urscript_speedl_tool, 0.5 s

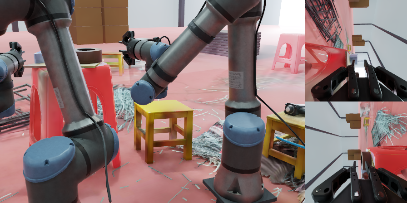R -127 137 1231, -53 1 85, 1 100 -1, 30. L -530 172 1185, -13 -1 99, 0 -100 -1, 31. Camera 730, 0 29 96, 100 0 0

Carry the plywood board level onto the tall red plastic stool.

halt
